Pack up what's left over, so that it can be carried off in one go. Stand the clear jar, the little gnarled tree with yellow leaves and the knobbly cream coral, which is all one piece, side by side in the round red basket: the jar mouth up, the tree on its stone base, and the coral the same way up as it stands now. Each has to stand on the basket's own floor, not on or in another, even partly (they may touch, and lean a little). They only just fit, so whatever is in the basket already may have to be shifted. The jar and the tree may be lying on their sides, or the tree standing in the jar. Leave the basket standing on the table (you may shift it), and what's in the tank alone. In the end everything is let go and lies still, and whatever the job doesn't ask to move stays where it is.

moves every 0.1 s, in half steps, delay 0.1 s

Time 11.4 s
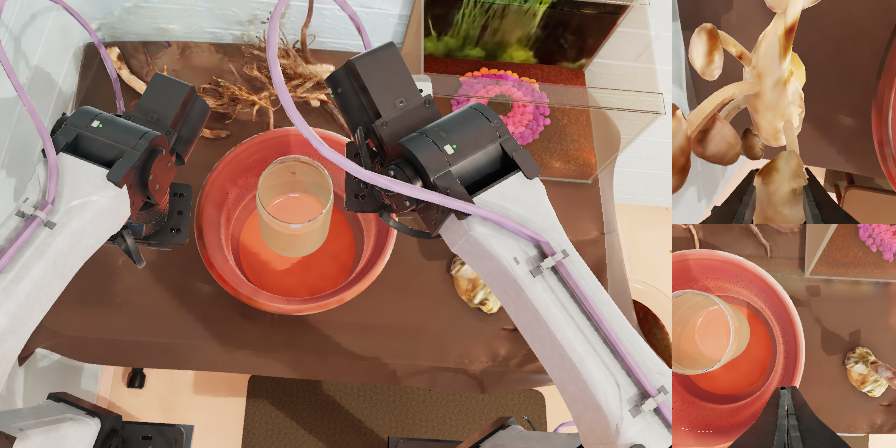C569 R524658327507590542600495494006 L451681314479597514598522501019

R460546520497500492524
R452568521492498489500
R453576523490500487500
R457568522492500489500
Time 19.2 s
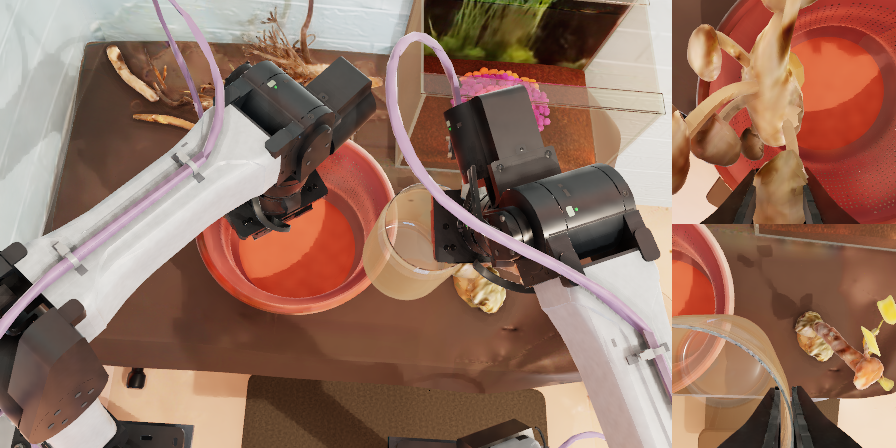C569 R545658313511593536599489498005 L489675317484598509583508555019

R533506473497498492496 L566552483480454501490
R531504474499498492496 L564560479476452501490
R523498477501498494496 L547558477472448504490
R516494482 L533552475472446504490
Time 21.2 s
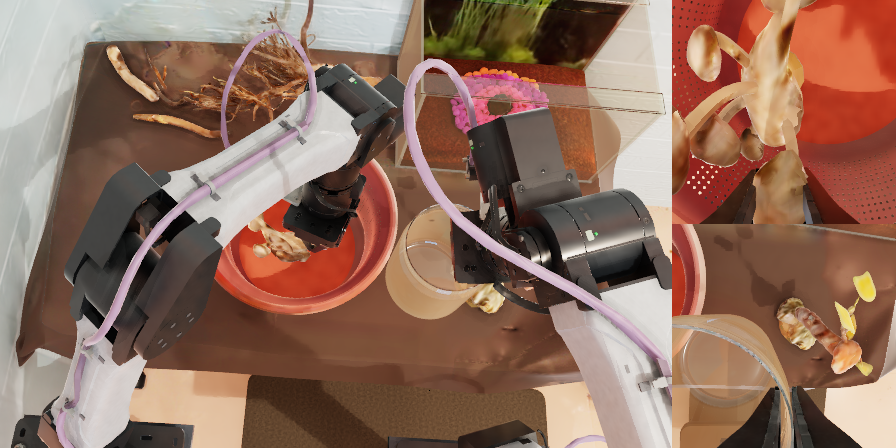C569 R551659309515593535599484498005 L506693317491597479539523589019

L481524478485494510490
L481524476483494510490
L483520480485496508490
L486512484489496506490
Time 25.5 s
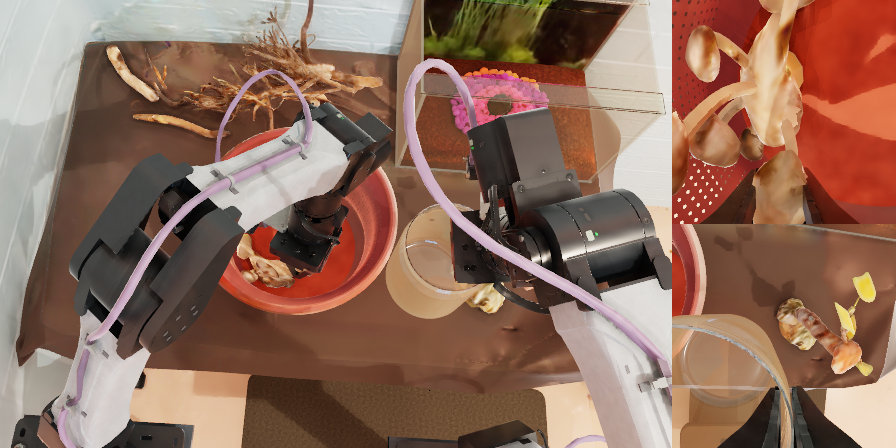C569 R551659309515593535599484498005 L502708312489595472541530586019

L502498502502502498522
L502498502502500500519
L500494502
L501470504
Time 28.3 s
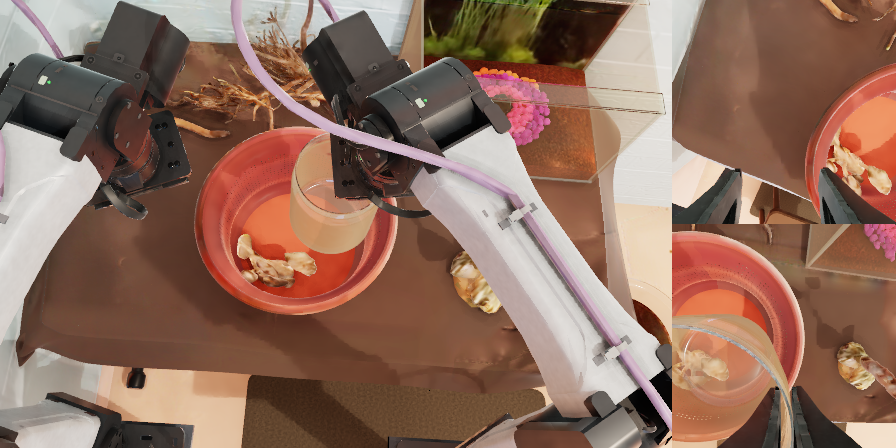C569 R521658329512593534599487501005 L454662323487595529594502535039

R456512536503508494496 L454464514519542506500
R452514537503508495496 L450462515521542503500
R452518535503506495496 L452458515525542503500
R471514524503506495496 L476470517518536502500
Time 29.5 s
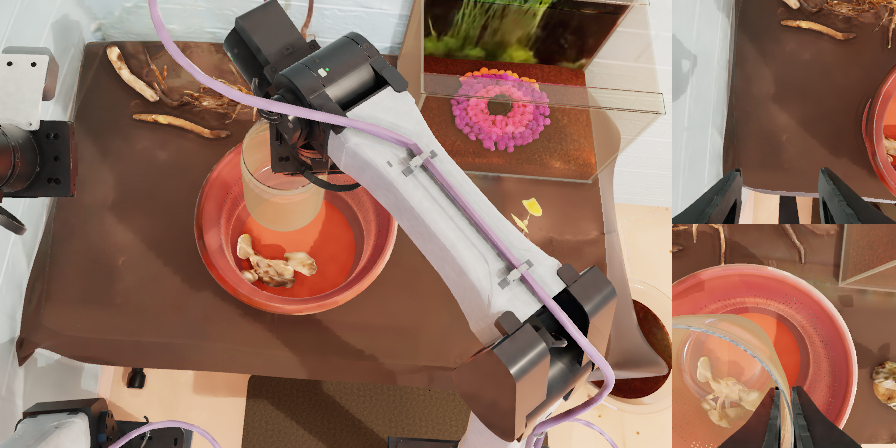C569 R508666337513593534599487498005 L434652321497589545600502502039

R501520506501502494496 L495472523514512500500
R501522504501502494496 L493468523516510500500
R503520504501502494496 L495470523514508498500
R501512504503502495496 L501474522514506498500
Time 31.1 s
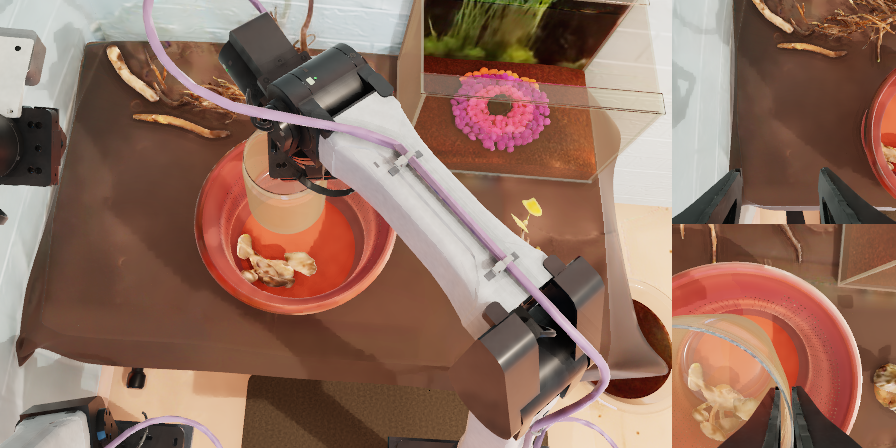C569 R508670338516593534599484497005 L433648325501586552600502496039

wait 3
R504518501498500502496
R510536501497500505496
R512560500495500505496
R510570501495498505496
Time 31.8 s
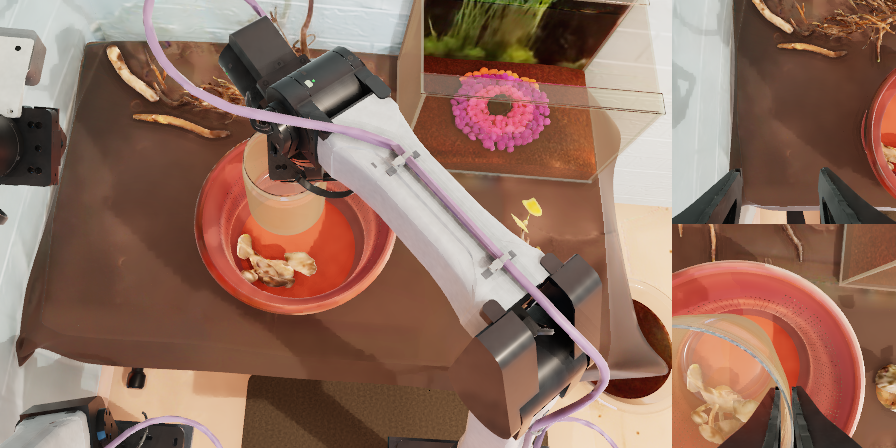C569 R508673338517593533599483497005 L433648325501586552600502496039

R505562505499498508496
R497550506503498510496
R493534507503498510496
R493526505503498510496
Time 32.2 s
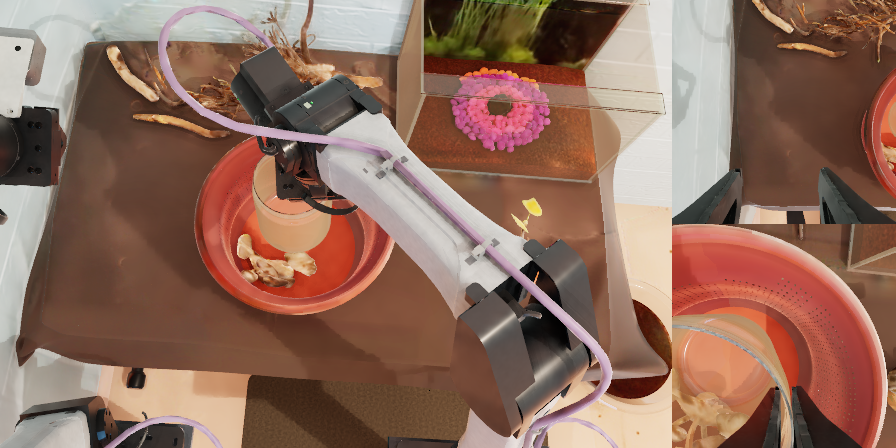C569 R510684337518594530598482497005 L433648325501586552600502496039

R492522503503498510496
R496526499501498508496
R495522495501498506496
R493518495501498506496
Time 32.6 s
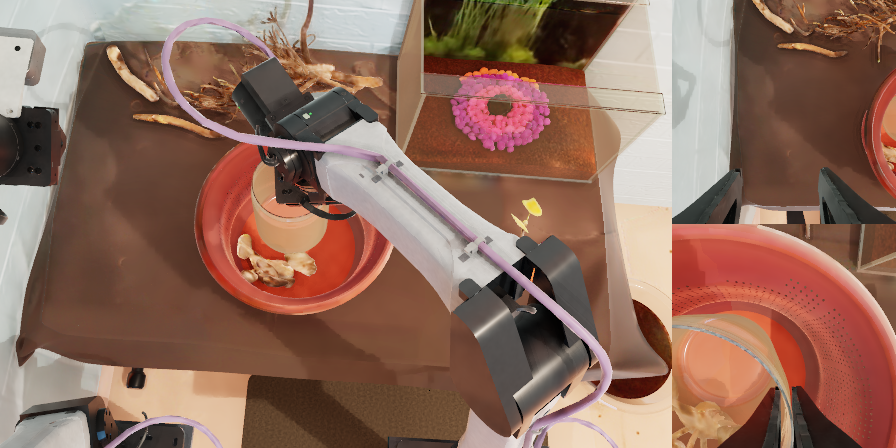C569 R509688338517594531599483497005 L433648325501586552600502496039

R493518493501498506496
R493514491
R493514491
R493516493
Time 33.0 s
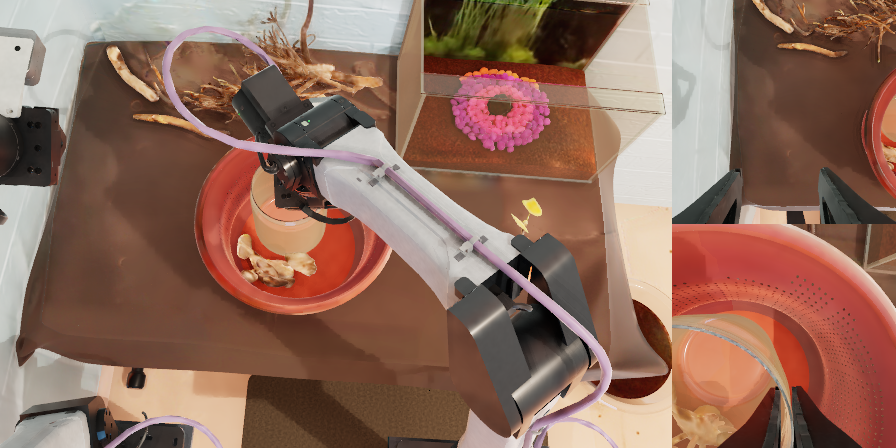C569 R509690337516593532599484497005 L433648325501586552600502496039

R497514492
R497512492
R497508492
R497506492
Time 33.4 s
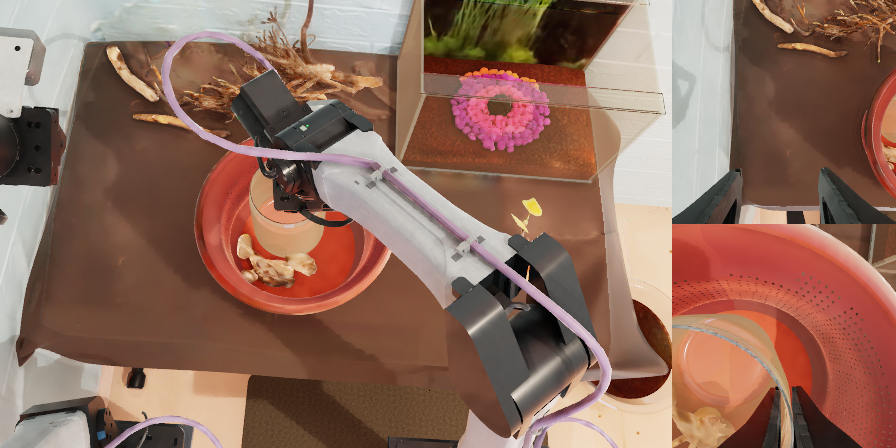C569 R508691337516593532599484497005 L433648325501586552600502496039

R499506492
R499506492
R499502492
R499502492
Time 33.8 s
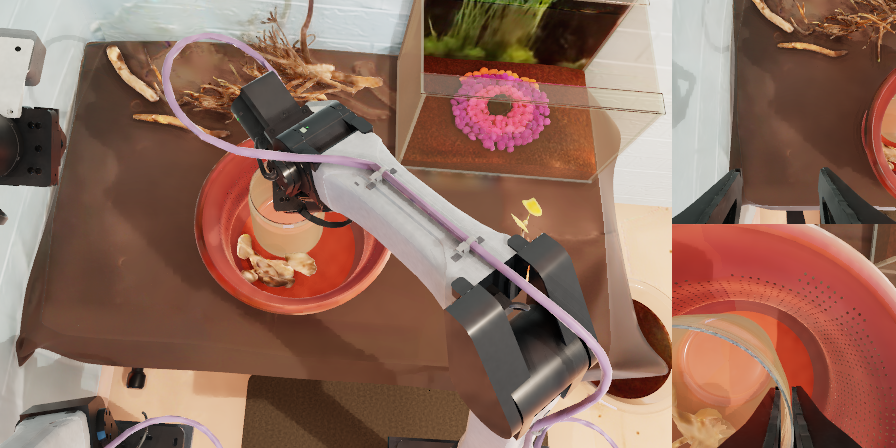C569 R508692337516593532599484497005 L433648325501586552600502496039

R499502494
R499502494
R499502496
R499502496
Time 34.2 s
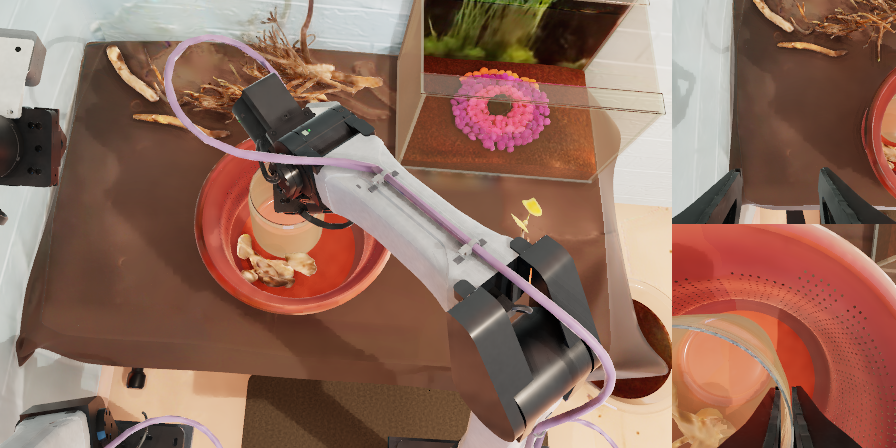C569 R508692337515593533599485497005 L433648325501586551600502496039

hold
hold
hold
R502500498498500500528
R502500498498500500528
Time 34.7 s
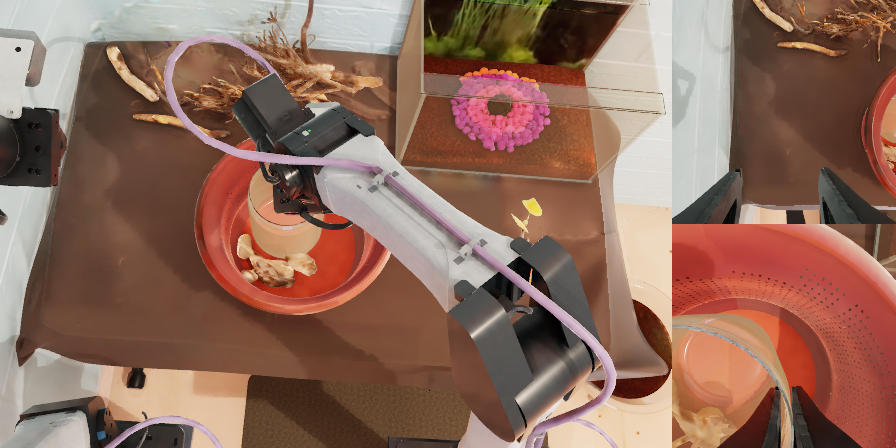C569 R508692337514594532599486497009 L433648325501586551600502496039

R502500500500500500520
R505496503
R502474498
R499450492
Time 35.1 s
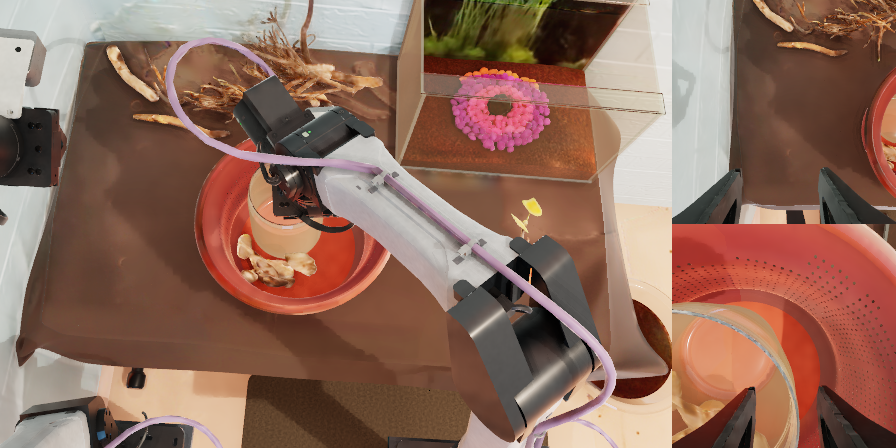C569 R508693335513594530599487498031 L433648325501586551600502496039

R506420485504500499500
R510394485505498503500
R548386485504494512500
R582390481498490514500
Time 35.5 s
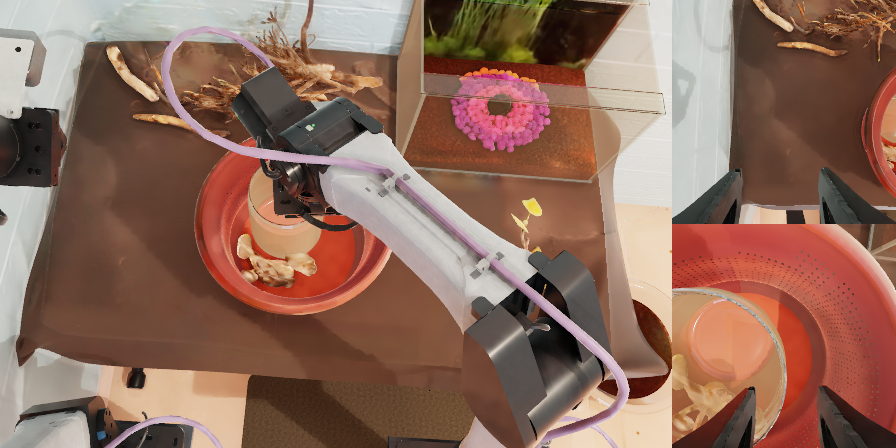C569 R508684333512595530599487499031 L433648325501586551600502496039

R614402479494486517500
R624414475492482515500
R601436470491478511500
R580452467491476507500
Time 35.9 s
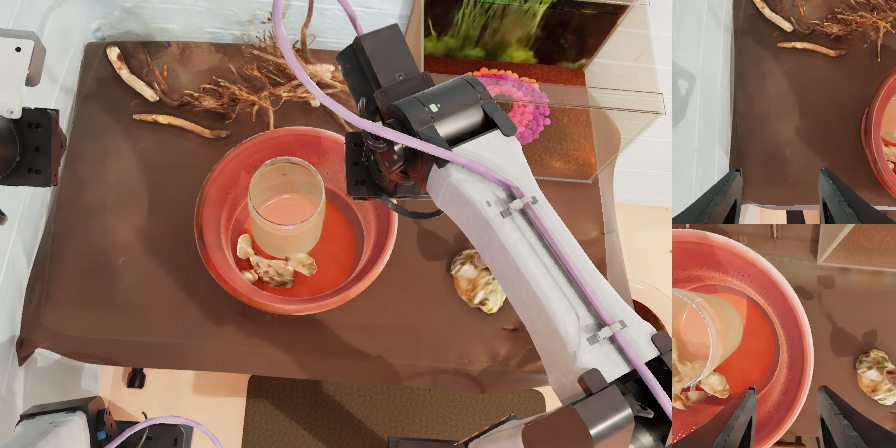C569 R527668331503595530600497499031 L433648325501586551600502496039

R565458471491476507500
R540466480495480505500
R544460482499482504500
R554456479503484504500
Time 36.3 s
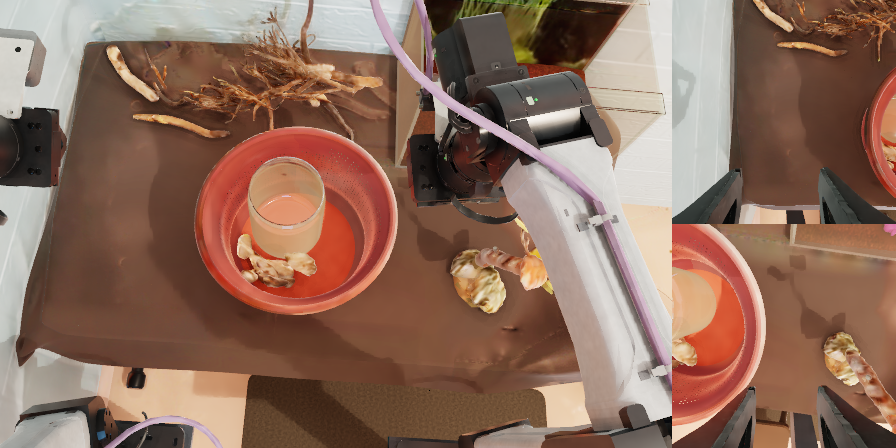C569 R539663327499597525600499505031 L433648325501586551600502496039

R561452474503486506500
R573458470505490503500
R568468465503488504500
R556480466501486504500
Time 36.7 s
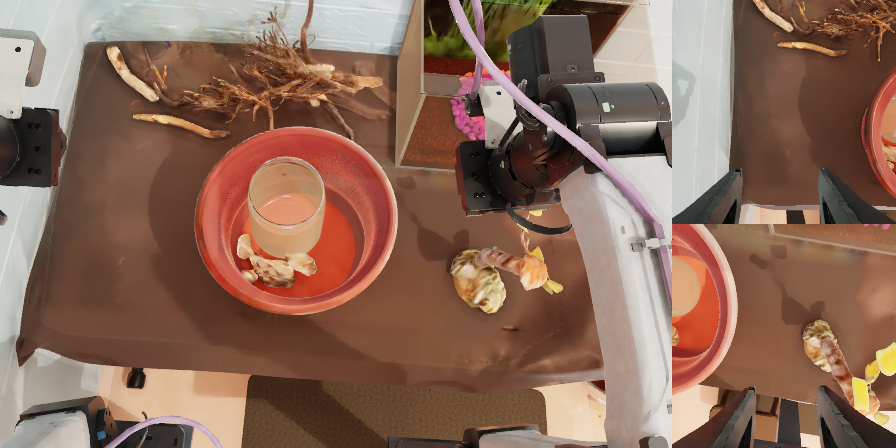C569 R550659323497597524600501507031 L433648325501586551600502496039

R554500464499486506529
R553518461495486509529
R538522467495486509515
R534526471495486509500
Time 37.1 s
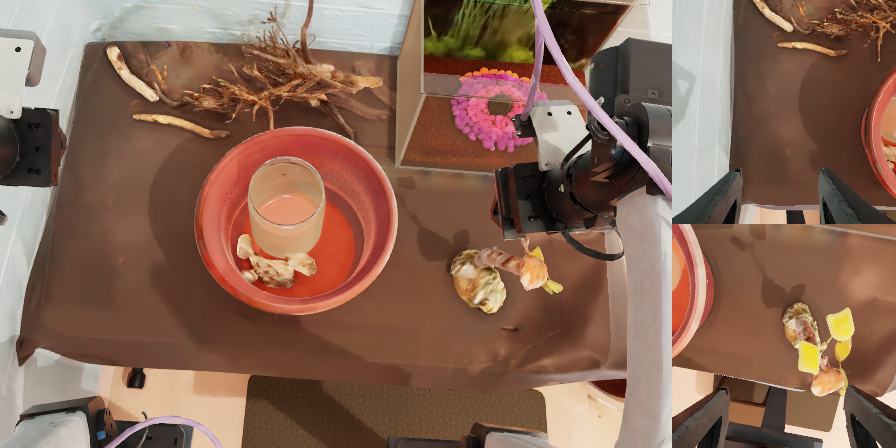C569 R561659317495597522600504507060 L433648325501586551600502496039

R531532474496484513500
R534540471496486515500
R535542475498488514500
R516526488501486510500
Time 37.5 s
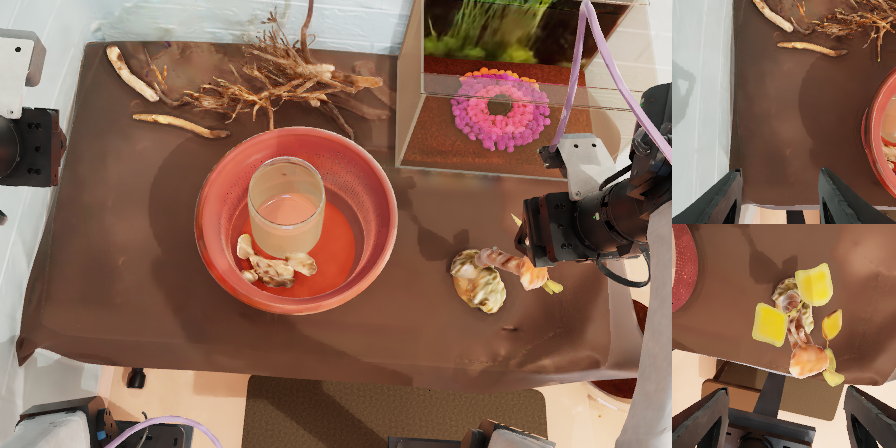C569 R568666311489598516599510509060 L433648325501586551600502496039

R512520496503486510500
R510518499505488507500
R512522498503492508500
R510524499501494508500
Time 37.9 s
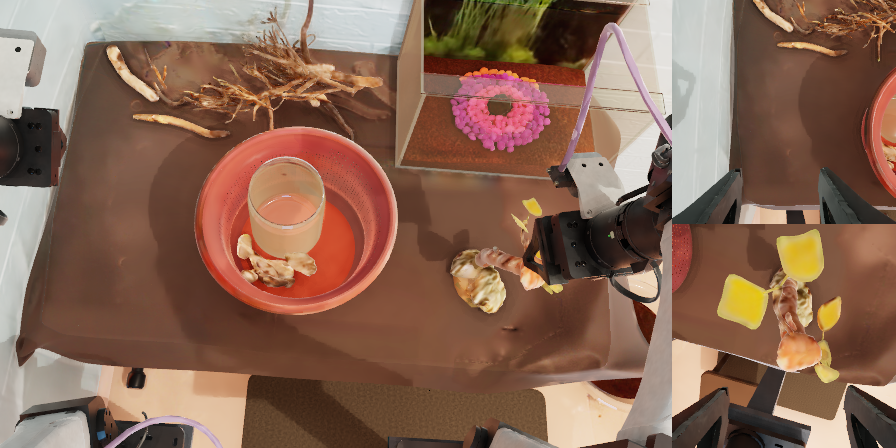C569 R571670308485598514598514512060 L433648325501586551600502496039

R505518503503494508500
R505518503501494508500
R503516504501494506500
R503518504501496506500
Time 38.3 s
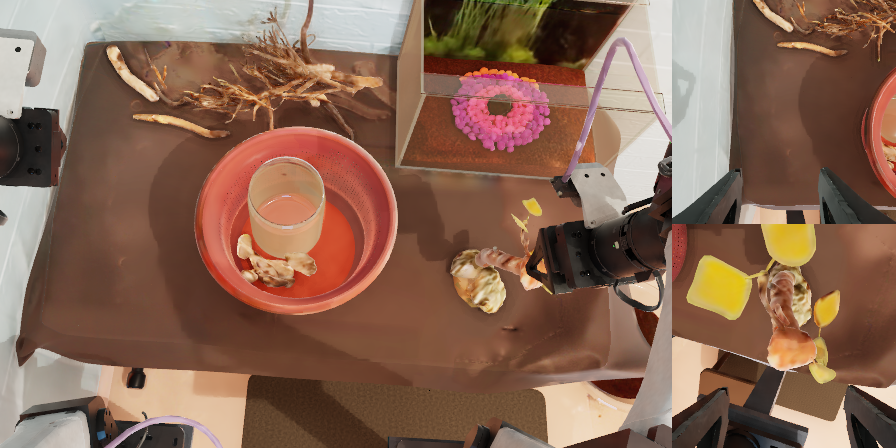C569 R573673307483598514598515513060 L433648325501586551600502496039

R501520504501496506500
R501522504499498506500
R499516506501498506500
R499510508501498506500
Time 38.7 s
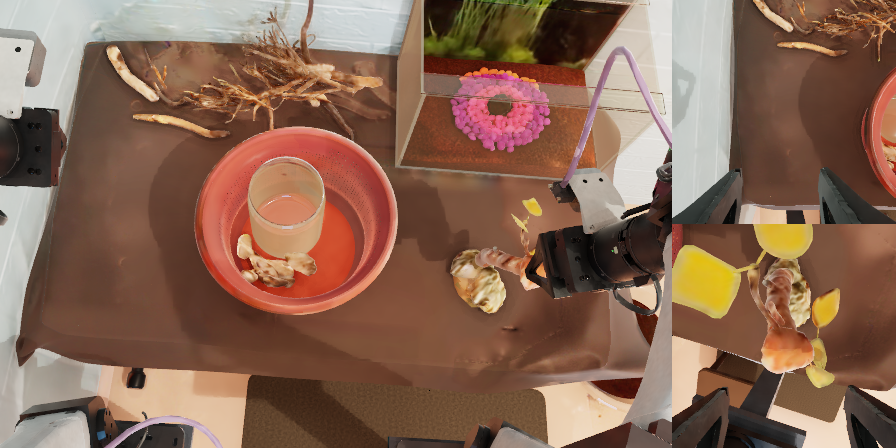C569 R573675307482597514598516514060 L433648325501586551600502496039

R499506508
R499504508
R499504506
R499504506
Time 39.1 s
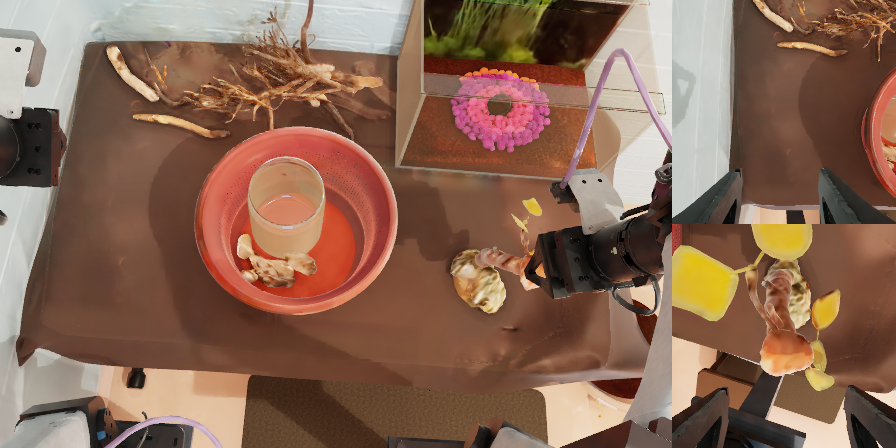C569 R573676307482597514598516515060 L433648325501586551600502496039

R499504506
R499500504
hold
hold
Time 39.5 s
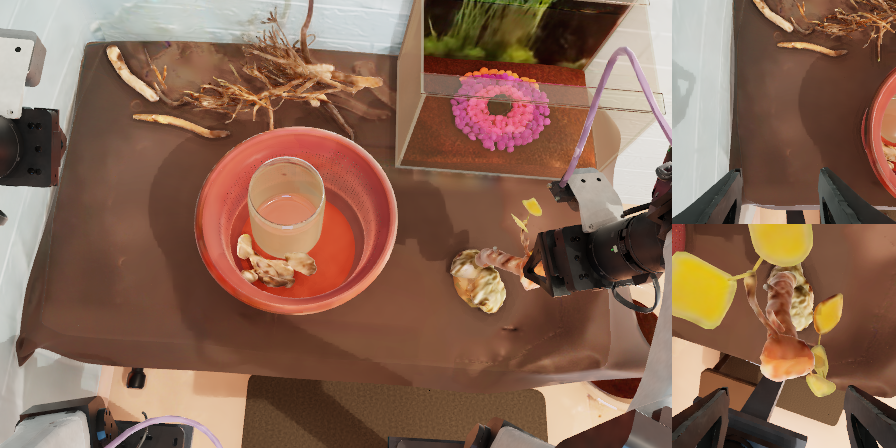C569 R573677308480597514597518515060 L433648325501586551600502496039

hold
hold
R496526503
R490552503
R486564504
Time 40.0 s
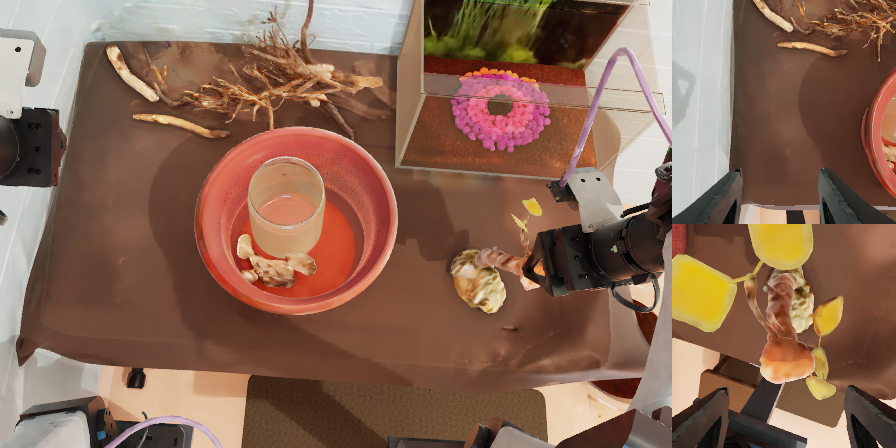C569 R573678308479597514597518515060 L433648325501586551600502496039

R485558508
R490538515
R494530515
R497520510
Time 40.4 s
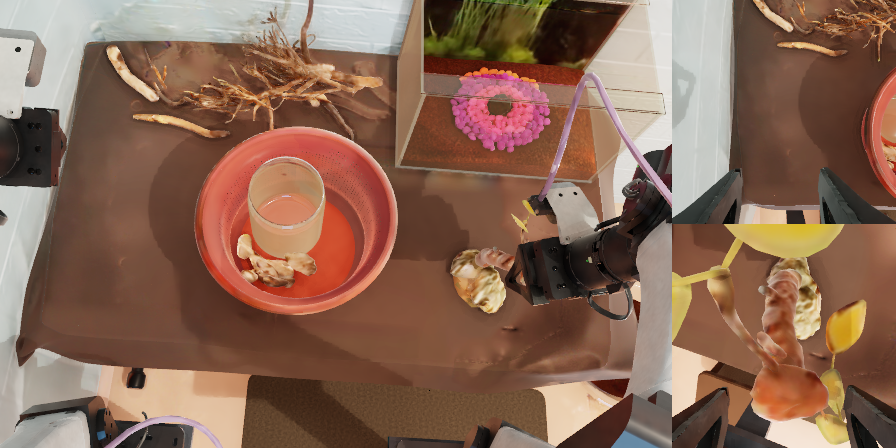C569 R571687308479597513597519516060 L433648325501586551600502496039

R497514506
R497510505
R494508501
R494508499
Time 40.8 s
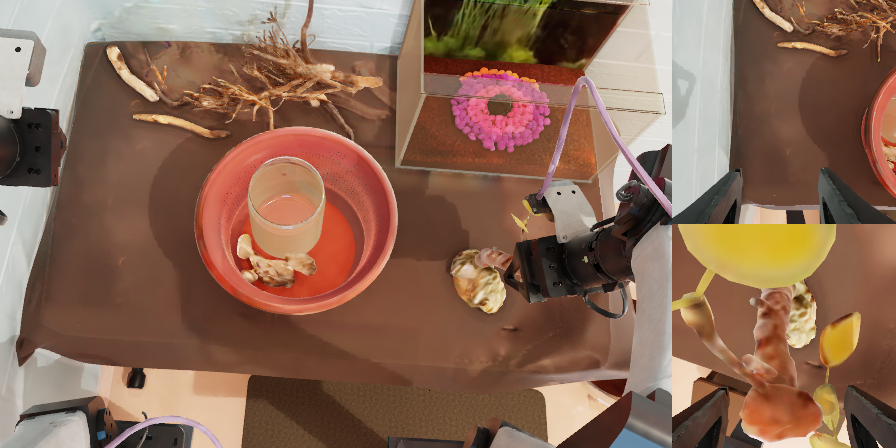C569 R571688309480597515597518516060 L433648325501586551600502496039

R494508497
R493508495
R493506495
R498502498498500500460
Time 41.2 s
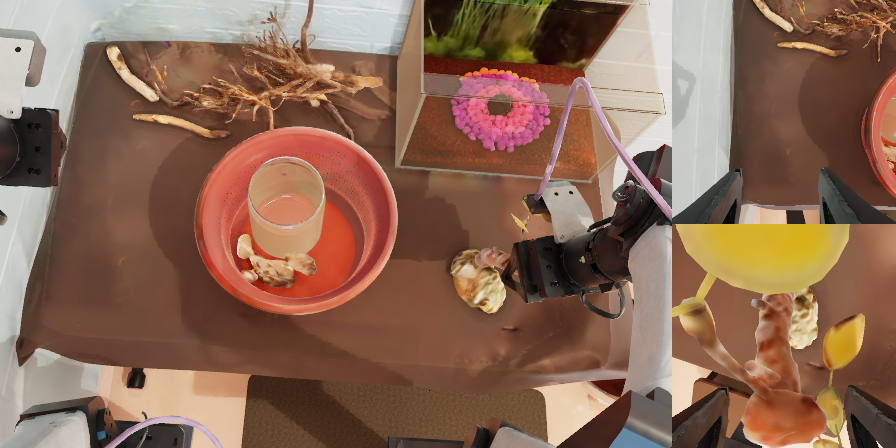C569 R570689309480597515597518515060 L433648325501586551600502496039

R500500500500500500460
R502498500500500500460
R502498500500500500465
R502478500500500500465
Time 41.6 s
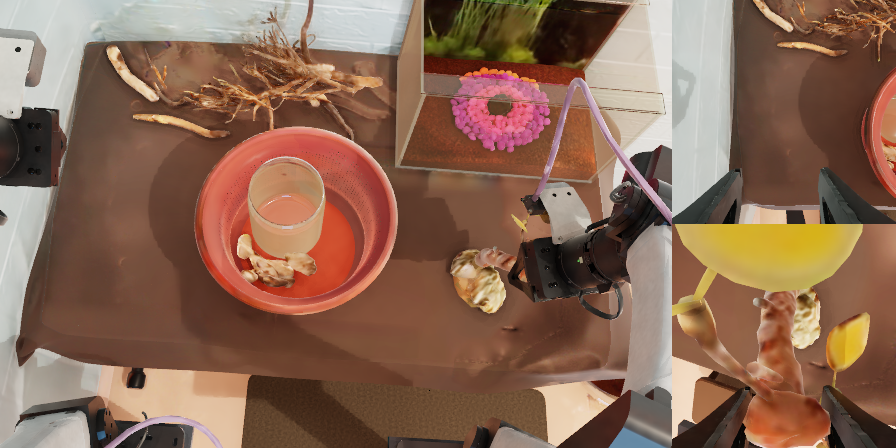C569 R570689309479597514597518515036 L433648325501586551600502496039

R502460500500500500465
R482424504503510495490
R463394511509520489490
R437374515512532486490
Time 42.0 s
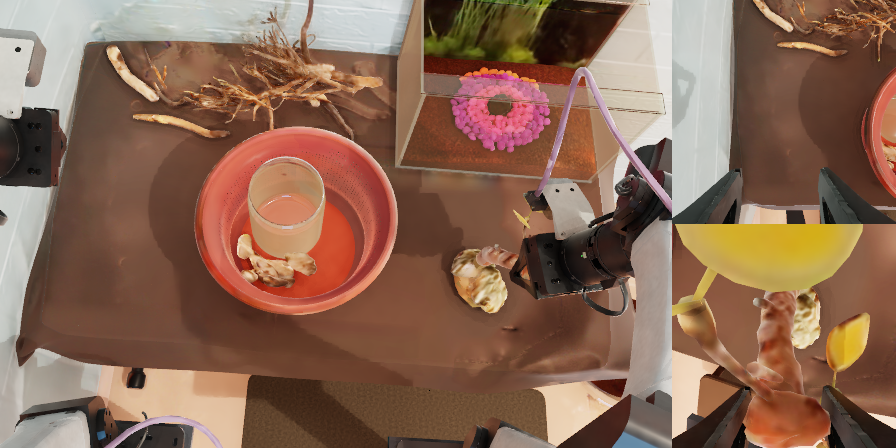C569 R569685309480597513597518514036 L433648325501586551600502496039

R425362512516544486490
R423364510517556492490
R427372512518562496490
R431384513517566504490
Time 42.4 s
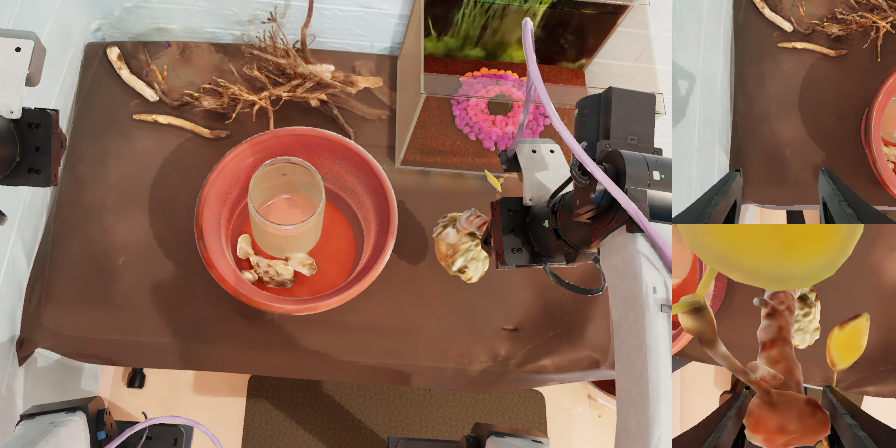C569 R554665312488597522599512503036 L433648325501586551600502496039

R431388515519566507490
R433412515516564512490
R434434517514560514490
R452458519510554511490
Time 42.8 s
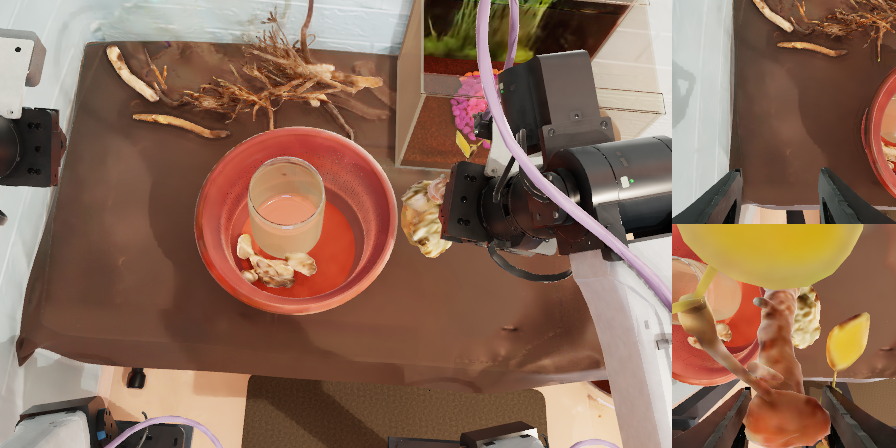C569 R539651312489595530597517481036 L433648325501586551600502496039

R450476519507552509490
R442482522507552507490
R457482522509542505490
R457488524507540505490
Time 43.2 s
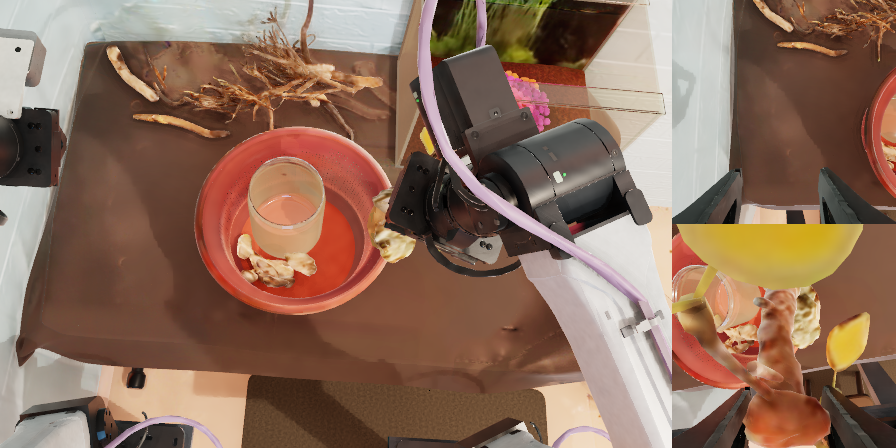C569 R528651311491596527591519463036 L433648325501586551600502496039

R457494524506542503490
R452502521506540501490
R448508519504536501490
R471498522510530503490
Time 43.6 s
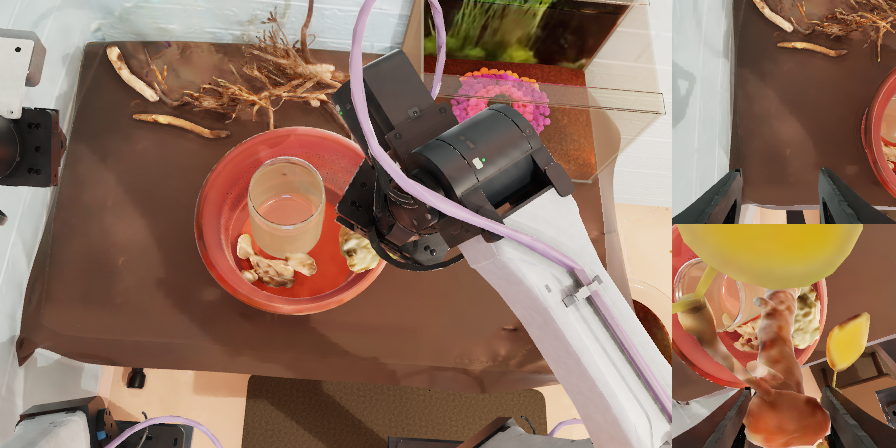C569 R519655310494598521584516449036 L433648325501586551600502496039

R479496527512526502490
R483494526514522502490
R483498526512518500490
R487504526512514498490
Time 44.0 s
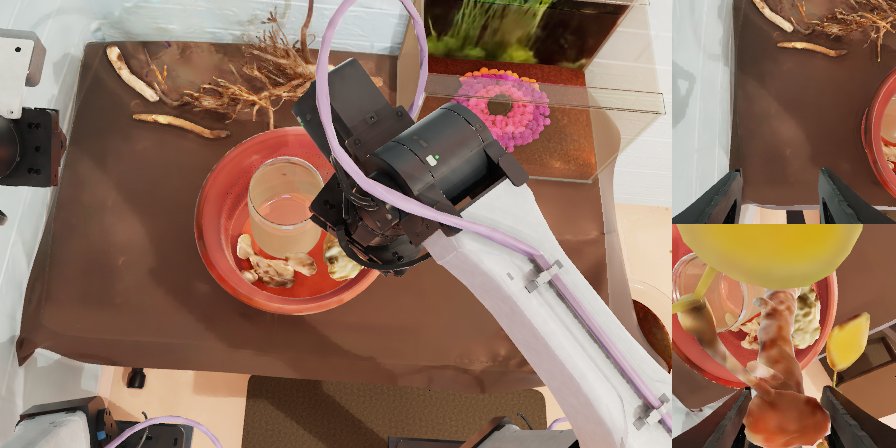C569 R515658309496598519578515439036 L433648325501586551600502496039

R495506525514510498490
R499506524514508498490
R503502522514506498490
R503500522516504498490
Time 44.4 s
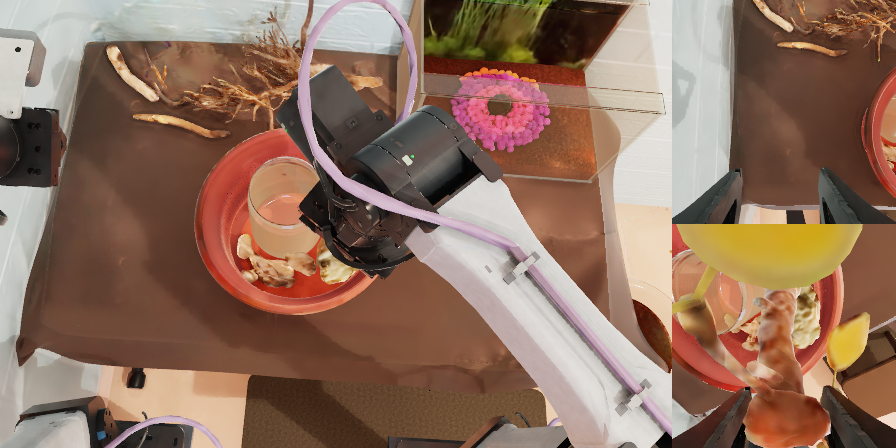C569 R513661309497598518576514436036 L433648325501586551600502496039

R503500522516502498490
R503502522516502498490
R505494522516502498490
R509490519516502498490
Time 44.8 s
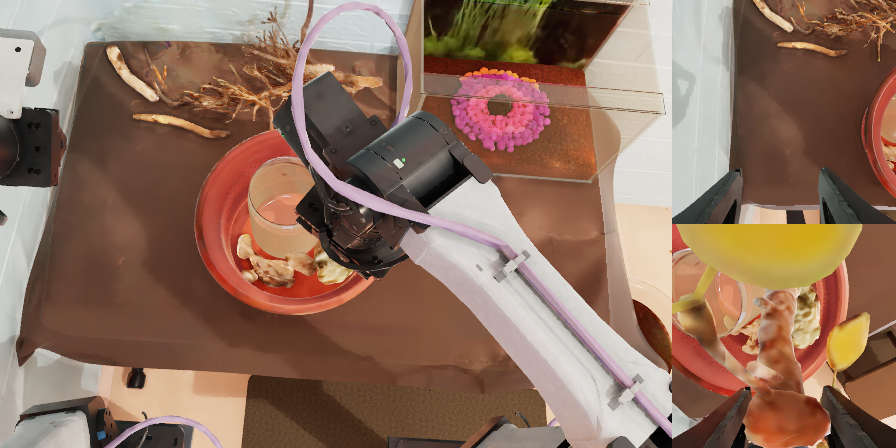C569 R512664310496598518575514436036 L433648325501586551600502496039

R510484517516502498490
R510484517516502498490
R510480517516502498490
R510480517516502498490
